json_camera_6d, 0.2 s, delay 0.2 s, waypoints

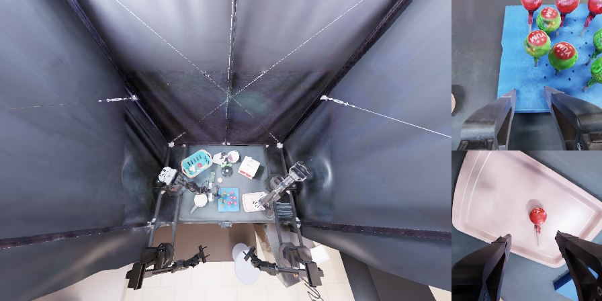R 270 438 1097, -1 43 90, -80 53 -27, 49. L -52 378 1166, 80 24 55, 3 90 -44, 32. Camera 1246, 3 -44 -90
{"right": {"position": [0.270, 0.438, 1.097], "rotation": [0.598, 0.726, -0.341, -0.802, 0.534, -0.268], "gripper": 0.049}, "left": {"position": [-0.052, 0.378, 1.166], "rotation": [0.598, -0.370, -0.711, 0.034, 0.898, -0.439], "gripper": 0.032}}

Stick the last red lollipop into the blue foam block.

{"right": {"position": [0.269, 0.447, 1.104], "rotation": [0.597, 0.727, -0.339, -0.802, 0.534, -0.267], "gripper": 0.033}, "left": {"position": [-0.053, 0.380, 1.170], "rotation": [0.617, -0.368, -0.696, 0.040, 0.898, -0.439], "gripper": 0.031}}
